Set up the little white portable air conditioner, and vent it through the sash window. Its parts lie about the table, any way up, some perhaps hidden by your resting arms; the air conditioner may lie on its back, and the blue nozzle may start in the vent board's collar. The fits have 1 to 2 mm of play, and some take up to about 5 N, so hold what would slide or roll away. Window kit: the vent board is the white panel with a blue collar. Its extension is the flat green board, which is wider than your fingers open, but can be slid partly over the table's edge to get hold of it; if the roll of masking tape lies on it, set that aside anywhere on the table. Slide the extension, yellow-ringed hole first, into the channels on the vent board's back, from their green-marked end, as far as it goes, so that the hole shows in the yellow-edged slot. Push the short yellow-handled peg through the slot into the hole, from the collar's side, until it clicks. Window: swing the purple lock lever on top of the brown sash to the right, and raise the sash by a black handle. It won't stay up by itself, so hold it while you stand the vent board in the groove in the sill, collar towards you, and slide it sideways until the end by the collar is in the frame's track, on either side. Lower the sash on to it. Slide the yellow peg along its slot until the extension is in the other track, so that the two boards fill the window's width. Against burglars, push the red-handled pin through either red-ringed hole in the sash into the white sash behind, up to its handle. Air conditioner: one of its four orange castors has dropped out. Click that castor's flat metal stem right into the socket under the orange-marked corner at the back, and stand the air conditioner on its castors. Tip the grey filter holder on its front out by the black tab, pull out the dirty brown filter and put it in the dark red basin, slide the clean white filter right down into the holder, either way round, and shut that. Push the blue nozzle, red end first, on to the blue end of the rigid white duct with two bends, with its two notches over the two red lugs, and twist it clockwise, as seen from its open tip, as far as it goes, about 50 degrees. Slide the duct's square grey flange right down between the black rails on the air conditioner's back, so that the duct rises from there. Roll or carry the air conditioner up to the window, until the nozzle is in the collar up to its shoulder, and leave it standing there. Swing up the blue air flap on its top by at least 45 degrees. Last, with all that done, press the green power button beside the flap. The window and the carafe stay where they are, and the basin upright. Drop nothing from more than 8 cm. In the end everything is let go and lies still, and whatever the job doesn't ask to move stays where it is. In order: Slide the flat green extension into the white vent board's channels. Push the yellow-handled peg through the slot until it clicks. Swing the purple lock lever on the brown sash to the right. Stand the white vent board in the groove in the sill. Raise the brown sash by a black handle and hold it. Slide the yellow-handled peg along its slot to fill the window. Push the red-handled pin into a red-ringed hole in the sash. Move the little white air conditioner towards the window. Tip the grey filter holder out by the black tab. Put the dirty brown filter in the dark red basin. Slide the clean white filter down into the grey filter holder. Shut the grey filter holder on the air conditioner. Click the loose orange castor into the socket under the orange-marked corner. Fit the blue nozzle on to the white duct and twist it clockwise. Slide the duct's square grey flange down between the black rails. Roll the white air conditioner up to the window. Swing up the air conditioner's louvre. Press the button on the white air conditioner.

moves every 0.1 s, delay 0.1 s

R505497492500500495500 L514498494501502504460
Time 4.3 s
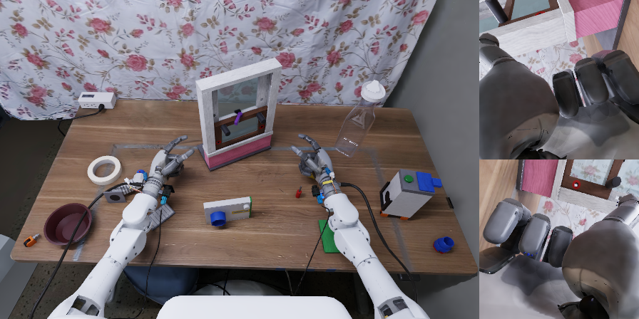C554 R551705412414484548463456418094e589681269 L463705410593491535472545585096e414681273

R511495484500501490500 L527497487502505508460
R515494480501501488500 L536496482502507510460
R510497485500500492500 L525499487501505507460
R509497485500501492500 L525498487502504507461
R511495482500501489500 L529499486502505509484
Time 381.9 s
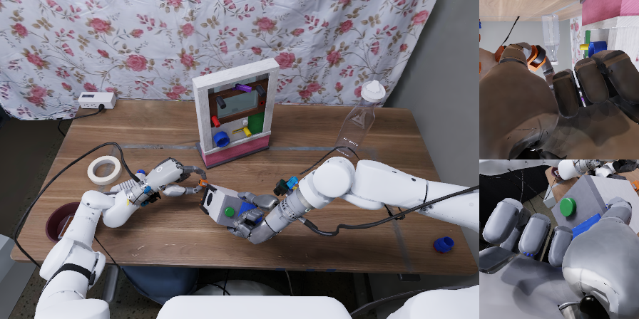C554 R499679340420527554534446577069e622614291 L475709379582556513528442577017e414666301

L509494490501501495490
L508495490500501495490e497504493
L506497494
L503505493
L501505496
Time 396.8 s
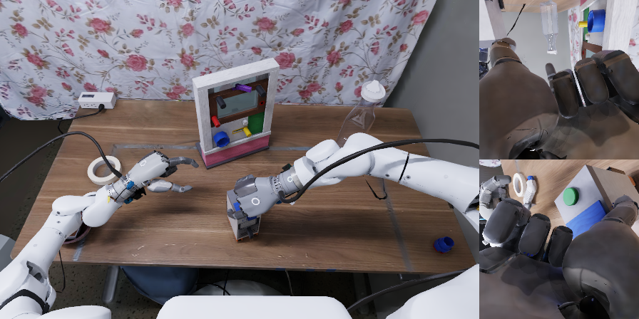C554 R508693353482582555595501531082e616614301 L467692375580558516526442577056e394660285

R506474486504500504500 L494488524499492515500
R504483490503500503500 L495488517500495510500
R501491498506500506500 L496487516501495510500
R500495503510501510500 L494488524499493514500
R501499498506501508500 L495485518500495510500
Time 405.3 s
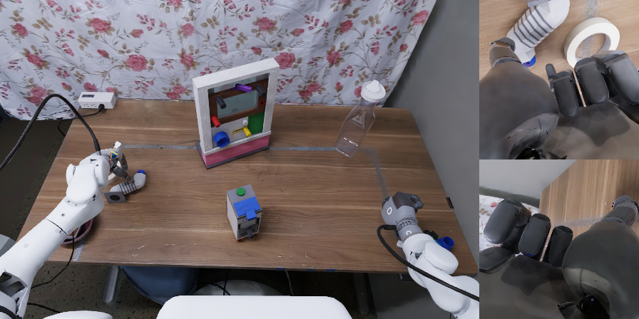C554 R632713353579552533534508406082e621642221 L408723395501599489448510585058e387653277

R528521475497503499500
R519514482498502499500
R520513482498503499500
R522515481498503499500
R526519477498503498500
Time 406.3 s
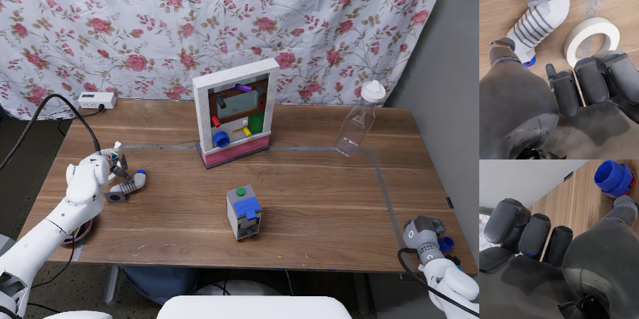C554 R651725338583550526528502404082e618642215 L408723395501599489448510585058e387653277

R508508490499502500500
R507507491
R506506493
R506506493499501500500
R506506493
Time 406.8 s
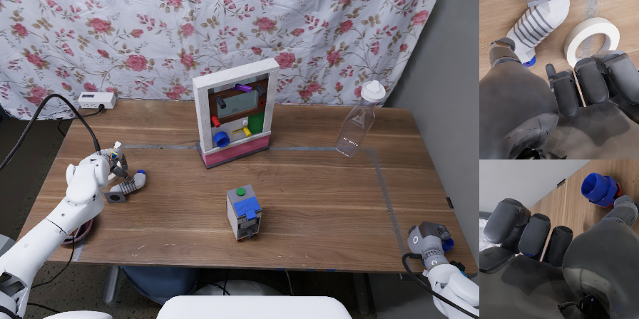C554 R654728335583550524527501404082e618642214 L408723395501599489448510585058e387653277

R505506493
R503505494
R501504496
R500502497
R500502497
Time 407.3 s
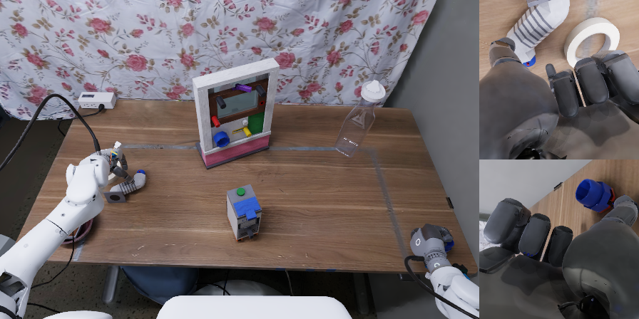C554 R656729333583550523526501403082e617642213 L408723395501599489448510585058e387653277

R500502498
R500501498
R500501498
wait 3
L500510499
L500518498499500501500
L501522495
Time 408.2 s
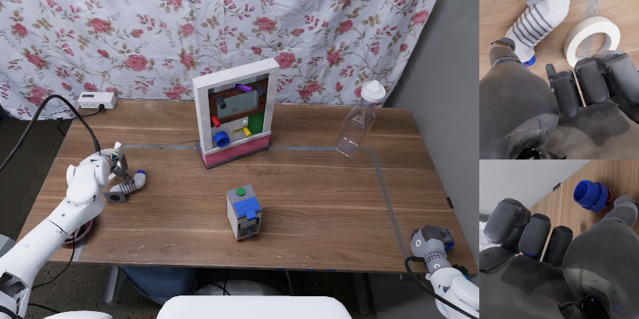C554 R656730333583550523526500403082e617642213 L407724395501599489448509585058e387654277

L502519496
L500513498499501500500
L500510497
L500508498
L501509498
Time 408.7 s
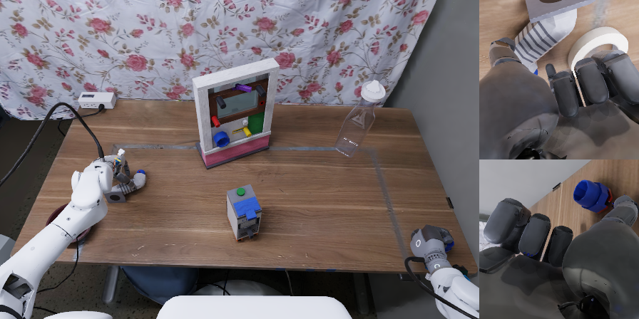C554 R656730333583550523526500403082e617642213 L407731394500599488448511585058e389656277

L501510498
L500510497
L500509498
L500506498
L501503499
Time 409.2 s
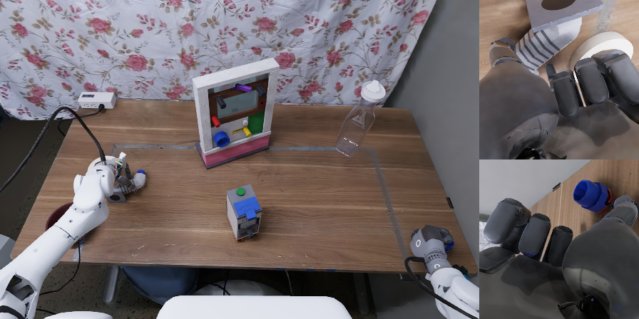C554 R656730333583550523526500403082e617642213 L408734393501599488448511585058e389658277

hold
hold
hold
L500501500500500501460
L500501501500500501460
L500500502500500500465
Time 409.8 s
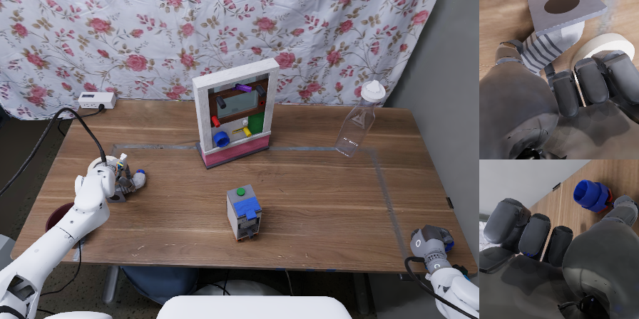C554 R656730333583550523526500403082e617642213 L408735393500599487448511585039e390658277

L500500502500500500465
L500500501500500500465
hold
hold
hold
R507505503499500500478
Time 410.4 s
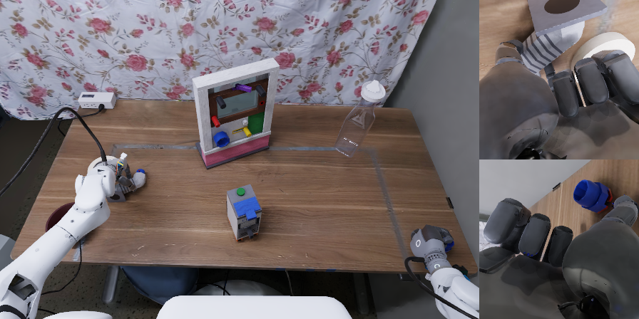C554 R656730333583550523526500403082e617642214 L408735394500599488448511585039e390658277

R514509506498499500478
R519510507499499500491
R517508507
R515508505
R512506505
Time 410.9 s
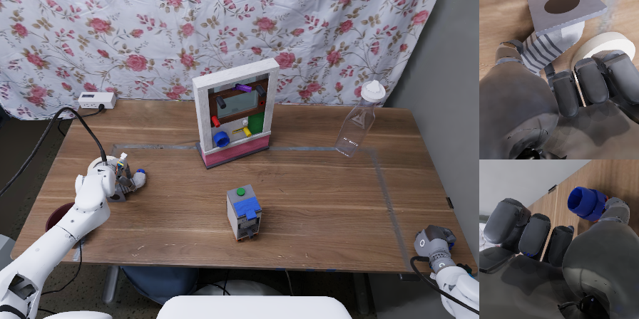C554 R662734334583551523527499404061e618644217 L408735394500599487448511585038e390658277

R509503504
R507502503
R507502503
R508503503
R508503503
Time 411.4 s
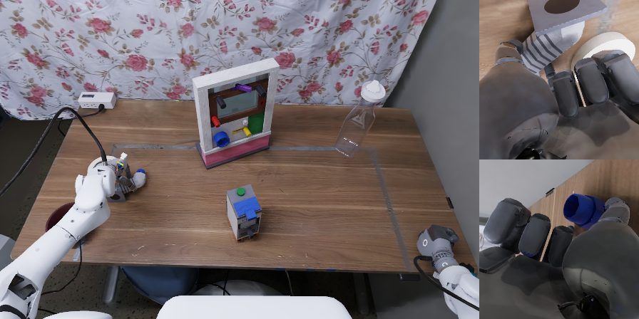C554 R665736335583551523527499404061e619645219 L408735394500599487448511585038e390658277

R507503503
R505501503
R503499502
R502499502
R501499501
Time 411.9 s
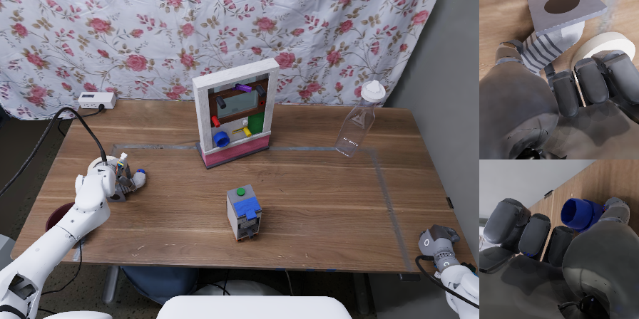C554 R667737336583551523527499404061e619646221 L408735394500599487448511585038e390658277

R501499501
R501499501
R501499501
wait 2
R500500501499500500460
R500500501499500500460
R500500502500500500465
R499501502500500500465
R499501501500500500465
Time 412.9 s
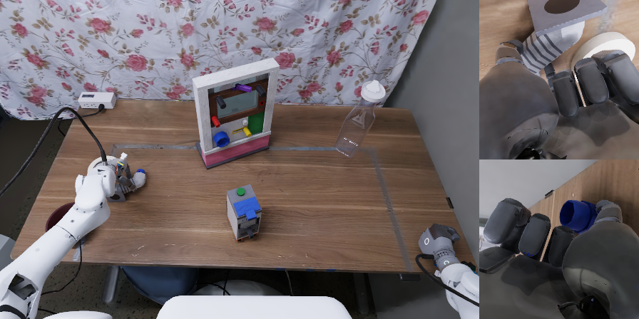C554 R667737337583551523527499404039e619646221 L408735394500599487448511585038e390658277

hold
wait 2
R500491499 L501484500
R500481499 L501469500
R500474500 L509462499500502494490
R500473501 L518464496498503489490
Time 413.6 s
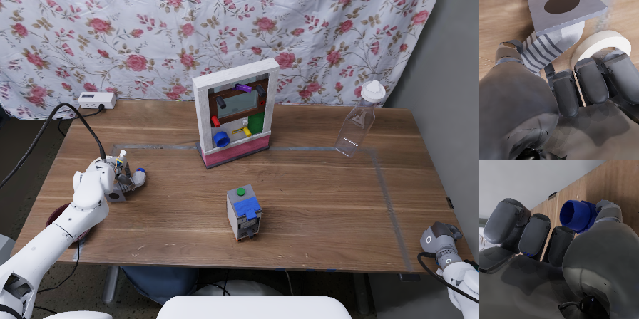C554 R667733337583551523527499404039e619644220 L409729392502599486449513585038e388656277

R500483500 L523471491497505487490
R499493500 L525475490497505486490
L517483492498503490490
L517484492498503489490
L524482489496505486490
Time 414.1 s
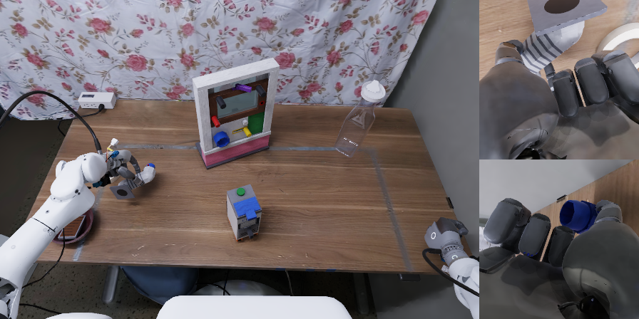C554 R667727337583551523527499404039e620641218 L421718388522595479460529587038e385651275

L518484492497504490490
L517484494498503490490
L524482490497504486490
L519486491497503488490
L518485493497503489490
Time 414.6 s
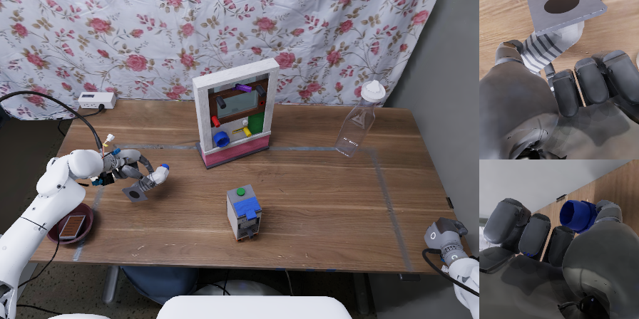C554 R667727337583551523527499404039e620641218 L433710382540586470475542587038e385651274

L524483490497504486490
L520485493498504489490
L519486493497503489490
L525483490496504486490
L521484493498504488490
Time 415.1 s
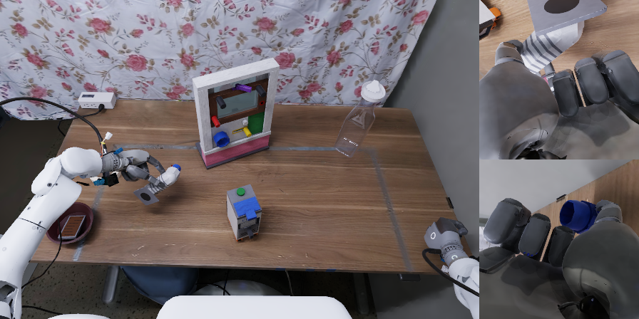C554 R667727337583551523527499404039e620641218 L445704377555574461491552585038e386654274

L519484493498503489490
L524482491496504486490
L521485492497504488490
L520486493497503488490
L525483490496504486490
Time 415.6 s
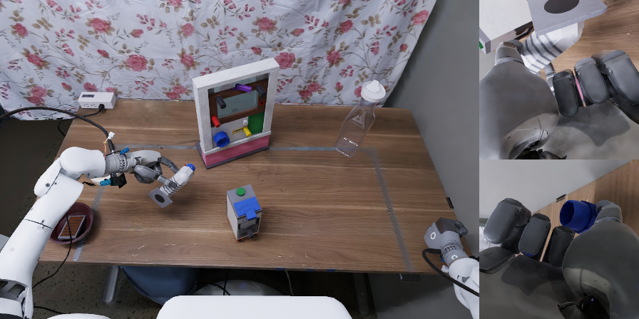C554 R667727337583551523527499404039e620641218 L456697372567558453509557582038e389658275

L521485492497503489490
L521485493498503489490
L526483490497504486490
L522486492497504488490e505505504
L522487491497504488490e505504504
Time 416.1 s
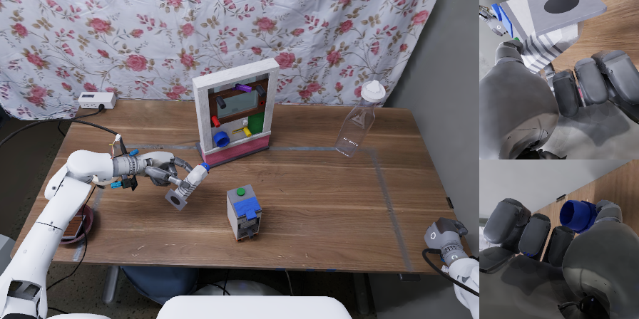C554 R667727337583551523527499404039e620641218 L468689367574539445527558577038e393663276

L525485490496505487490
L522488491496504489490
L522487491497504489490
L522485491497504488490
L522487491497504488490
